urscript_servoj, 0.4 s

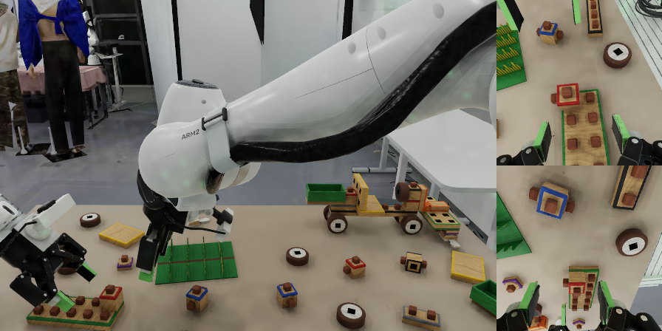R joints 27 25 25 -99 1 135 147, 451 145 103, 3 25 -97, -99 12 0, 66. L joints -50 -3 53 -142 -49 120 133, 437 275 55, -8 -70 -71, -99 12 0, 73. Camera -138 -20 528, 93 -1 -36, -1 -100 0
servoj([0.4657, 0.4315, 0.4295, -1.7255, 0.0136, 2.3480, 2.5622]) # right
rq_move(47) # right
servoj([-0.8728, -0.0610, 0.9207, -2.4713, -0.8633, 2.0993, 2.3232]) # left
rq_move(25) # left

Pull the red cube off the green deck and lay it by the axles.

servoj([0.4657, 0.4324, 0.4291, -1.7255, 0.0156, 2.3499, 2.5600]) # right
servoj([-0.8871, -0.0029, 0.9181, -2.4769, -0.9347, 2.1044, 2.3796]) # left
